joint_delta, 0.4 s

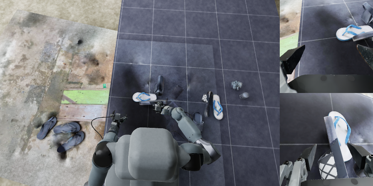R joints -63 52 -5 94 -19 -3 -37, 387 -78 138, 35 60 -72, 92 -7 39, 66. L joints 114 -74 -30 -123 -9 15 -1, 301 216 230, 81 -11 -58, -15 -99 -2, 101. Camera 70 49 1541, 30 1 -95, 5 -100 1

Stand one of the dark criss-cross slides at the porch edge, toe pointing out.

R582524450443462548446500
